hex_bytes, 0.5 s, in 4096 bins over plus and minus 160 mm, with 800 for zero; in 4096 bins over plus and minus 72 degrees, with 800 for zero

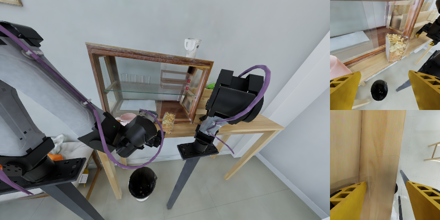R 343 396 477, 30 90 32, 30 23 -93, 75. L -22 311 330, 35 36 86, 93 -1 -38, 92. Camera 409, 7 52 85, 99 -13 0

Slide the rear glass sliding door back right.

7D378841D84B93647532D80080080080080080000B
